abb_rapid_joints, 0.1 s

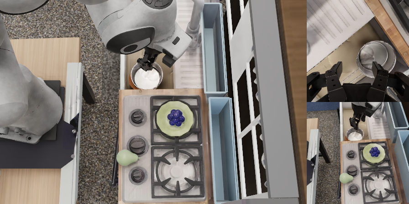R joints 23 10 2 -162 -1 172 18, 329 153 15, 0 1 -100, -62 -79 -1, 58. Camera 318 -285 1027, 0 29 -96, 100 -1 0
MoveAbsJ [22.7,10.5,1.6,-161.5,-0.8,172.3,18.3], vmax, fine, tool0;
g_MoveTo 57.8;

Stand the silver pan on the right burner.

MoveAbsJ [22.8,11.8,1.6,-161.0,-0.5,172.9,17.4], vmax, fine, tool0;
g_MoveTo 57.7;
